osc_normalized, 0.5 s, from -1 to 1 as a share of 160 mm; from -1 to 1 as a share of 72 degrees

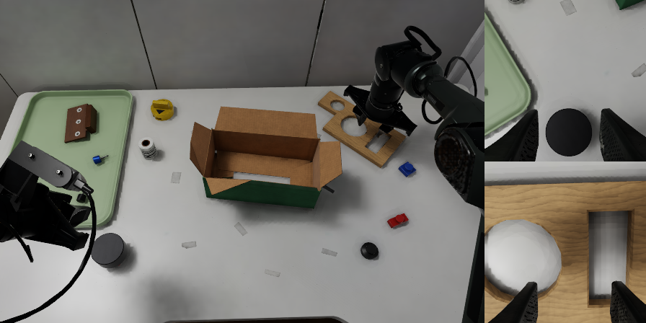R 490 -311 56, 13 -12 -98, -71 -71 -1, 43. L 227 248 209, 47 -29 -83, -51 -86 0, 35. Camera -1 -2 698, 53 -1 -85, -2 -100 0

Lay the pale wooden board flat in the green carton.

[0.027, -0.021, -0.157, -0.001, 0.001, 0.009, 0.14, 0.000, 0.000, 0.000, 0.000, 0.000, 0.000, 0.30]
